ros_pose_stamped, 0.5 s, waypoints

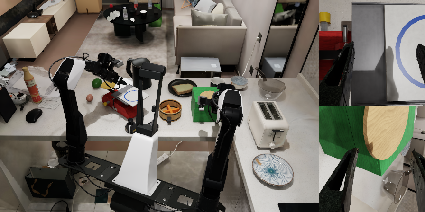R 427 -229 195, 77 35 -54, 55 6 83, 48. L 380 287 212, 65 -29 -71, -34 -94 6, 56. Camera -623 -373 1003, 71 31 -63, 39 -92 -1
right_pose: {position: {x: 0.4273, y: -0.2289, z: 0.1947}, orientation: {x: 0.537, y: 0.692, z: 0.426, w: 0.225}}
right_gripper: {position: 0.0477}
left_pose: {position: {x: 0.3800, y: 0.2868, z: 0.2117}, orientation: {x: 0.911, y: -0.150, z: 0.371, w: 0.097}}
left_gripper: {position: 0.0556}

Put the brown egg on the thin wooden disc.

right_pose: {position: {x: 0.4297, y: -0.2278, z: 0.1836}, orientation: {x: 0.480, y: 0.735, z: 0.401, w: 0.262}}
right_gripper: {position: 0.0475}
left_gripper: {position: 0.0563}
